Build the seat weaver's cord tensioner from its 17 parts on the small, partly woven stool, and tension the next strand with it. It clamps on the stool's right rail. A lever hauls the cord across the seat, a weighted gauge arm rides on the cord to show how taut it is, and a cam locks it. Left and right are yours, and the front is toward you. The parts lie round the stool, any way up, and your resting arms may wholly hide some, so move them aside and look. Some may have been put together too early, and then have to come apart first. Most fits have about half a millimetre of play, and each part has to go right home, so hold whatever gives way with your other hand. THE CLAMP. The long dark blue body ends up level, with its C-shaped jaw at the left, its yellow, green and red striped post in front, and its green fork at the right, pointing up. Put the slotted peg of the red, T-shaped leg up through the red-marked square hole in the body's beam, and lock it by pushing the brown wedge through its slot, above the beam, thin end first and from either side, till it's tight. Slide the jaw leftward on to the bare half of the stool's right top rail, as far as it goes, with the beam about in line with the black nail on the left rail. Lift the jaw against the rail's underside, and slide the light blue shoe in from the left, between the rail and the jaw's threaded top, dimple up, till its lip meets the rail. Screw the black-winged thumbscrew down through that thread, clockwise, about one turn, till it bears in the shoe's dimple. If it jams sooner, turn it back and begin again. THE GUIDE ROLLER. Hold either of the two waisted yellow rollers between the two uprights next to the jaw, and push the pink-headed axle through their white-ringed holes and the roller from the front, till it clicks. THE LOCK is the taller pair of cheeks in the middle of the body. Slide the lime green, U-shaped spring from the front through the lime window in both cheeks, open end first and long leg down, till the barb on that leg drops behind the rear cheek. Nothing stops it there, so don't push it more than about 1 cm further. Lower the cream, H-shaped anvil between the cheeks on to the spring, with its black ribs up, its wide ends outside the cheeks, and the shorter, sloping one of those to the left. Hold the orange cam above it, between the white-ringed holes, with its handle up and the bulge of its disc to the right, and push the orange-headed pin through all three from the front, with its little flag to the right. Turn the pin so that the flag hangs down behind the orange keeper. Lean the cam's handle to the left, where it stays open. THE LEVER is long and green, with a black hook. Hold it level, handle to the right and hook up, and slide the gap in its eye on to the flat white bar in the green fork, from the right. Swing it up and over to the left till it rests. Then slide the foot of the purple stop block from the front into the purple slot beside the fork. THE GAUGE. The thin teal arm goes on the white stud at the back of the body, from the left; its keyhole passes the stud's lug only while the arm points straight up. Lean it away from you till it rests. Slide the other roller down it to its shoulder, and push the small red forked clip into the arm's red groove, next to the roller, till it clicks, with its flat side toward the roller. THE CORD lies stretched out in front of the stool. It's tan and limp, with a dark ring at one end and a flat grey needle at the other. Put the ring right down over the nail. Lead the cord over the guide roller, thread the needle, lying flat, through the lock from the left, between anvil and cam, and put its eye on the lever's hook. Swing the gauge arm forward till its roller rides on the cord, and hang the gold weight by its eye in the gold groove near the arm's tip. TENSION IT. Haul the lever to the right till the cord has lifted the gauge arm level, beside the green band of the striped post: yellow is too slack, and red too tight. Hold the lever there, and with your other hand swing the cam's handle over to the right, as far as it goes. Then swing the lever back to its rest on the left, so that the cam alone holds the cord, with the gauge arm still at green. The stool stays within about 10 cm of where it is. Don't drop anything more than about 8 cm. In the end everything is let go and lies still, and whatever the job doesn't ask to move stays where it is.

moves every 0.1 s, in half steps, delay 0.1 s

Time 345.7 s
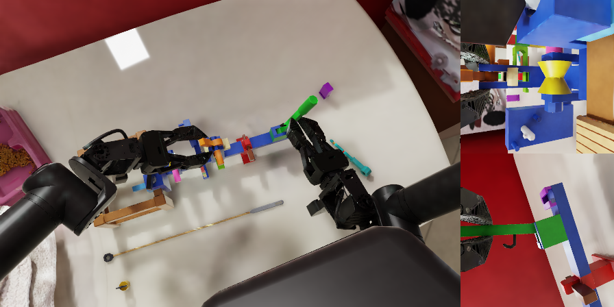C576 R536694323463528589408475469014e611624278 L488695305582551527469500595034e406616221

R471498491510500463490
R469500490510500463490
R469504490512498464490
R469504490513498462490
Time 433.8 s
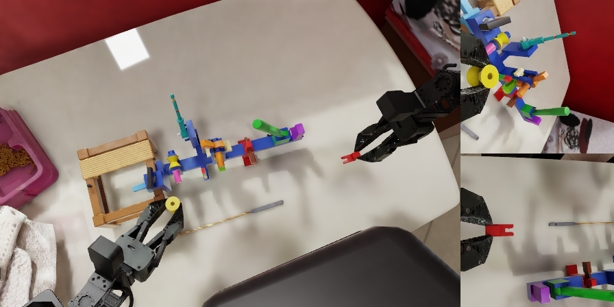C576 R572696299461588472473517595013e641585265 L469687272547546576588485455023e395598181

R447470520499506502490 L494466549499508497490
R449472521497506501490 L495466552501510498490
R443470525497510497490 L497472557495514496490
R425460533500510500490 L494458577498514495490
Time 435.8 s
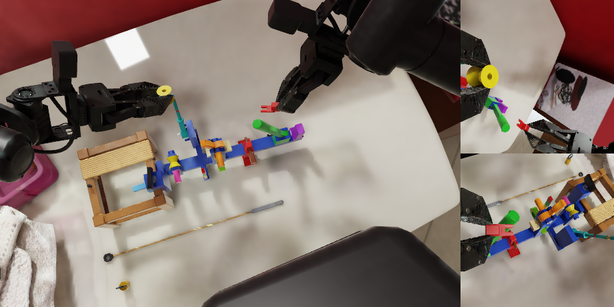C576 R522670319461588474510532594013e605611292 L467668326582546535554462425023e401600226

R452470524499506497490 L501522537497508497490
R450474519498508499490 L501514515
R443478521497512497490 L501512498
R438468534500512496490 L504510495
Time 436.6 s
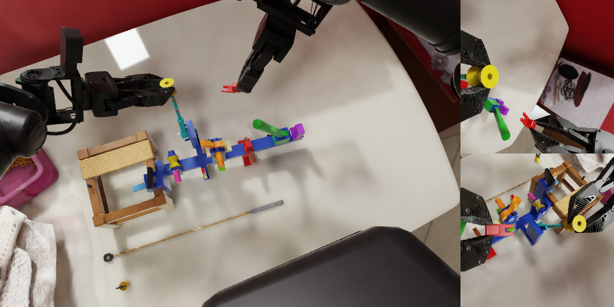C576 R502663326462589475523535591013e585598304 L467672331584545531550460423023e407603235

R474504505 L505502498
R479504505498504499490 L505502498
R481502504
R484502502e491476507
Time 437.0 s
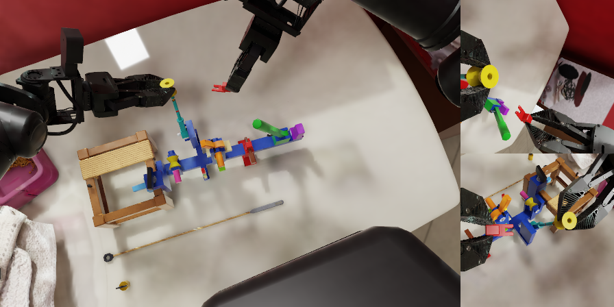C576 R497664327462589475526536589013e580597305 L467673331584545530549459423023e407603235

R484502502498502499490e491470507
R493502512
R490500509
R493500502
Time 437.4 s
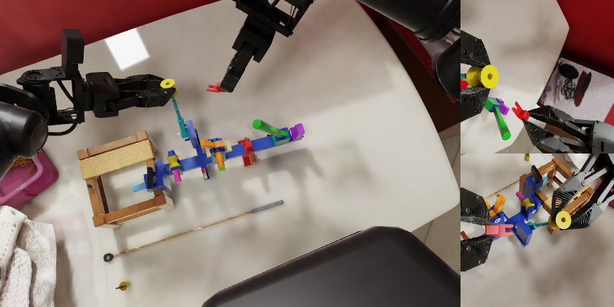C576 R495665327462589474527537589013e578594306 L467673331584545530549459423023e407603235

hold
Re501490503
Re501490503
R502498505
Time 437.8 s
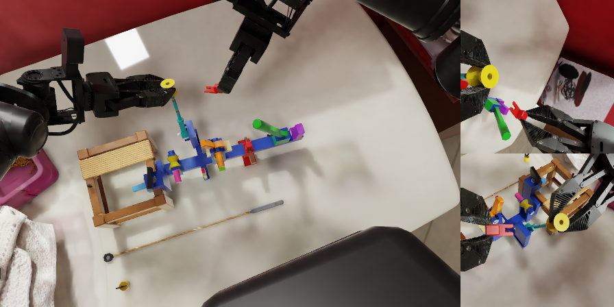C576 R494665327462589474527537589013e577594306 L467673331584545530549459423023e407603235

hold
hold
hold
hold
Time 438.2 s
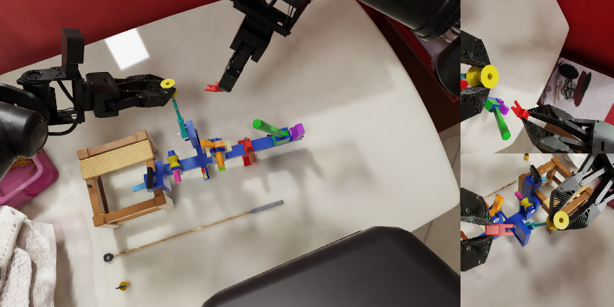C576 R494665327462589475527537589013e577593306 L467673331584545530549459423023e407603235

hold
hold
L500502500
L502504501501500498490
L501510498
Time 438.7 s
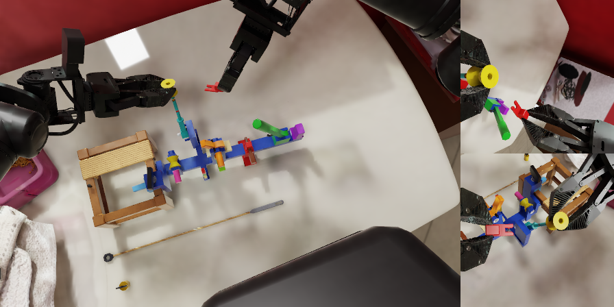C576 R494665327462589475527537589013e577593306 L468673331584544530549459423023e407604235

L500514494
L500514494
L500514494
L500516494
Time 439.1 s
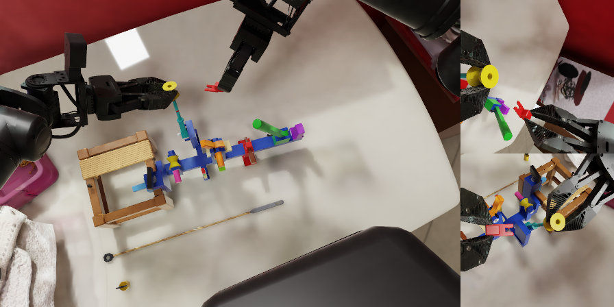C576 R494665327462589475527537589013e577593306 L468675330585544530549459423023e408605235

L500516494
L500510496
L498506499
hold
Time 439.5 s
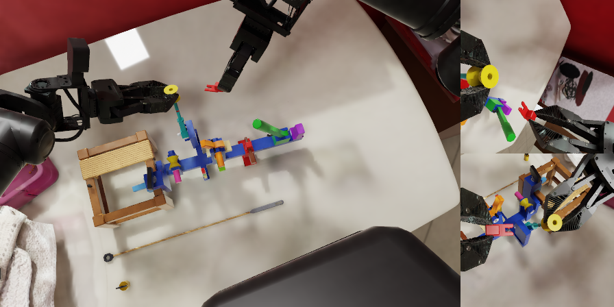C576 R494665327462589475527537589013e577593306 L468677330585544531549459423023e408606235

hold
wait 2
L500512494
L502524488
L504534484
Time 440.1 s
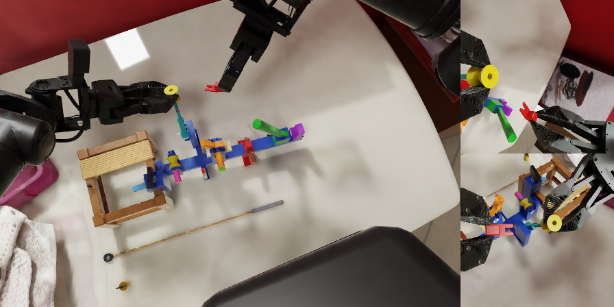C576 R494665327462589475527537589013e577593306 L469679329585544530549459423023e408607235

L504534484
L504532484
L504532484
L503530486
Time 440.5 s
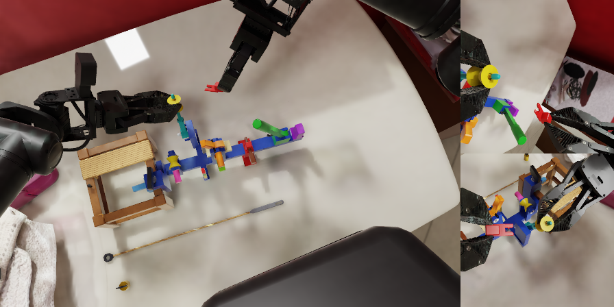C576 R494665327462589475527537589013e577593306 L469684326585544530549459423023e409609234

L504526489
L503522493
L501512496
L500510496
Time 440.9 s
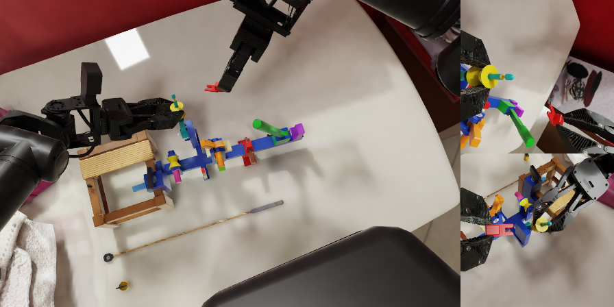C576 R494665327462589475527537589013e577593306 L470689324585544530549459423023e410612233

L500512496
L500516494
L503516493
L502512494
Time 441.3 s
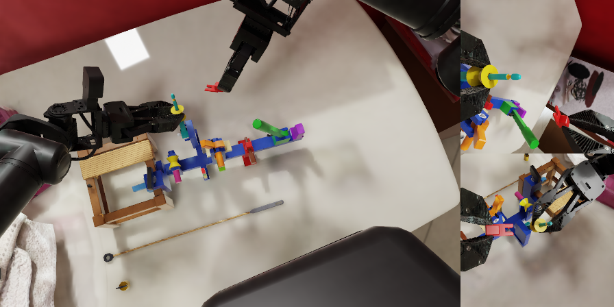C576 R494665327462589475527537589013e577593306 L470691323585544530549459423023e410613233

L501506496
hold
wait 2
R487502489500502500490
R474504477
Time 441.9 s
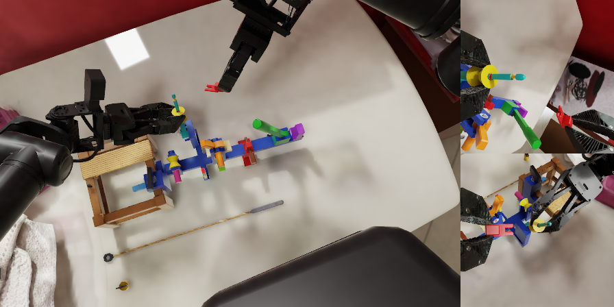C576 R494665327462589475528536589013e577594306 L471692323585544530549459423023e411613233

R465530467
R468556471499500502490e491516496
R475566471e494512498
R496542488
